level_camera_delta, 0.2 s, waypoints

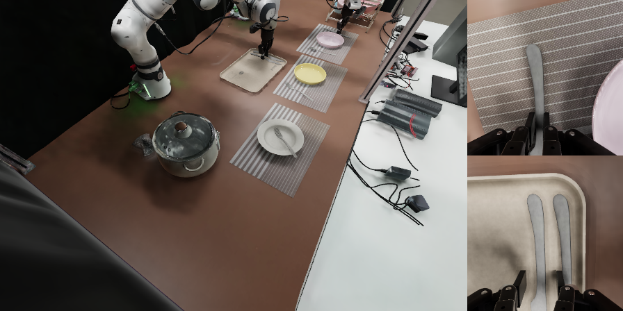R 199 740 1238, 1 100 -1, 61 0 79, 39. L 763 747 1553, 1 100 0, -71 0 -70, 14. Camera 762, 0 84 55, 100 0 0

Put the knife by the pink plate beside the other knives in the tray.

R499445484501500501501 L482438495501514501486
